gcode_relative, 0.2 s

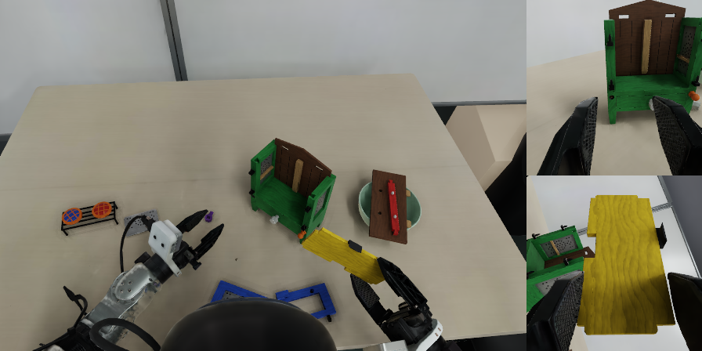R 218 -164 204, 77 57 27, -6 -36 93, 59. L 352 78 125, 72 -69 9, -69 -73 -1, 40. Camera 19 2 671, 63 -3 -78, -2 -100 2

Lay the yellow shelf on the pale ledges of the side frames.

T1 G91 G1 X2.0 Y11.0 Z-2.7 A-6.4 B-2.3 C3.7 S18.6
T2 G91 G1 X0.0 Y0.0 Z0.0 A0.0 B0.0 C0.0 S38.4
